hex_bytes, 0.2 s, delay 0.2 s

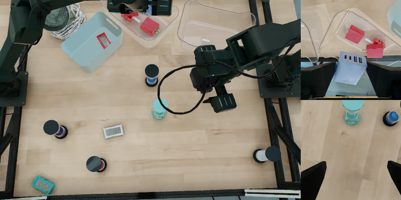R 157 737 246, -33 94 -8, -27 -1 96, 79. L -12 724 502, 20 90 39, -98 14 15, 54. Camera 909, 1 96 27, 100 -1 0

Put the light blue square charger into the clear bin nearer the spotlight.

80080080080080080001882980889B800800800D87
